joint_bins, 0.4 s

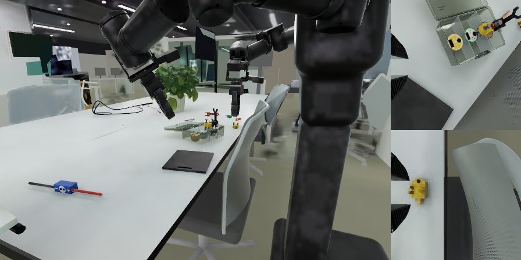R joints -98 -65 114 -120 24 -32 66, 321 -227 75, 1 0 -100, -1 100 0, 31. L joints -98 46 -114 -72 31 -29 -73, 463 183 142, -25 -43 -87, -72 68 -13, 21. Camera 89 833 297, 38 -89 -28, -92 -39 -1

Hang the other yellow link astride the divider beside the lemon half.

132 128 130 129 131 135 127 78 128 128 128 128 128 128 128 59
